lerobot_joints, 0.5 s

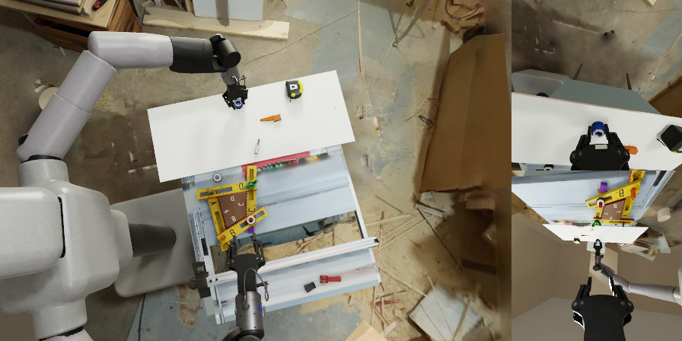R joints 76 64 -62 -99 -124 -31 -63, 428 -96 306, 12 86 -49, -99 11 -6, 41. L joints -98 45 135 -52 132 -2 62, 502 385 17, 6 -25 -97, 97 22 0, 32. Camera 460 -84 1135, 4 18 -98, 97 -23 0
{"right_j1.pos": 76.2, "right_j2.pos": 64.2, "right_j3.pos": -61.8, "right_j4.pos": -98.8, "right_j5.pos": -123.9, "right_j6.pos": -30.6, "right_j7.pos": -62.5, "right_grip.pos": 58, "left_j1.pos": -98.2, "left_j2.pos": 45.3, "left_j3.pos": 135.2, "left_j4.pos": -52.0, "left_j5.pos": 131.7, "left_j6.pos": -2.0, "left_j7.pos": 61.7, "left_grip.pos": 45}

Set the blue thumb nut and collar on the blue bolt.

{"right_j1.pos": 76.2, "right_j2.pos": 64.2, "right_j3.pos": -61.8, "right_j4.pos": -98.8, "right_j5.pos": -123.9, "right_j6.pos": -30.6, "right_j7.pos": -62.5, "right_grip.pos": 58, "left_j1.pos": -107.1, "left_j2.pos": 47.2, "left_j3.pos": 135.0, "left_j4.pos": -60.6, "left_j5.pos": 129.5, "left_j6.pos": -16.2, "left_j7.pos": 64.7, "left_grip.pos": 0}
